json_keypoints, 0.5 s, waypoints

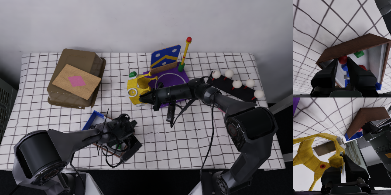R 313 4 141, 3 90 -44, -93 19 33, 5. L 184 92 37, 10 10 -99, -68 74 1, 25. Camera 0 3 850, 41 -2 -91, -1 -100 1
{"right": {"points": [309.0, -103.1, 193.6, 324.3, 2.0, 136.5, 301.5, 6.8, 144.6]}, "left": {"points": [172.3, 80.1, 155.3, 169.1, 108.6, 36.6, 199.6, 75.4, 36.4]}}

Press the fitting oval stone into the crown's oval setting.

{"right": {"points": [309.0, -102.9, 193.7, 322.1, 2.7, 137.4, 303.6, 6.6, 144.0]}, "left": {"points": [178.5, 91.7, 219.9, 186.7, 103.3, 99.8, 210.1, 84.8, 103.4]}}
